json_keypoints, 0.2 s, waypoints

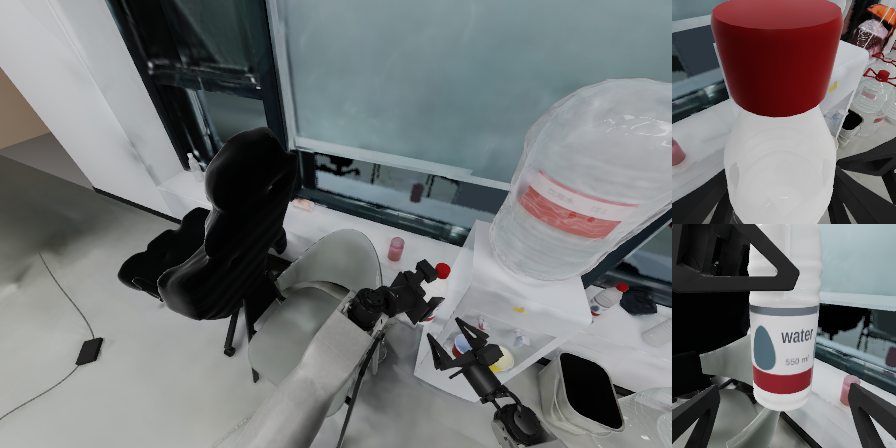R 443 -214 841, 90 43 10, 43 -90 2, 88. L 508 -179 916, 40 -85 -34, -90 -43 0, 58. Base. Camera 160 61 1477, 73 0 -69, -1 -100 0
{"right": {"points": [335.3, -266.2, 829.9, 419.4, -165.5, 840.5, 466.4, -263.2, 842.2]}, "left": {"points": [460.0, -77.6, 956.9, 473.1, -196.2, 915.7, 543.6, -162.6, 915.5]}, "base": [0.0, 0.0, 0.000]}

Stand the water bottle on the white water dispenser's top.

{"right": {"points": [334.1, -264.8, 828.7, 418.0, -163.4, 839.2, 465.6, -262.6, 840.4]}, "left": {"points": [459.8, -77.8, 956.8, 477.9, -193.9, 915.5, 538.5, -165.1, 915.3]}, "base": [-0.2, 0.0, 0.000]}
